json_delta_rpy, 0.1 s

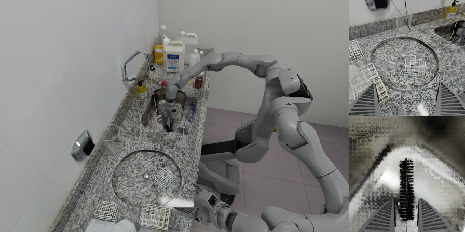R 584 -111 24, 4 28 -96, 82 54 19, 45. L 360 467 319, 67 -38 -64, -50 -87 0, 118. Camera 360 724 1153, 13 -64 -75, -98 -20 0

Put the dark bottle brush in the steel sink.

{"right": {"position": {"x": -0.2, "y": -5.6, "z": 18.3}}, "left": {"grip": 1.00}}
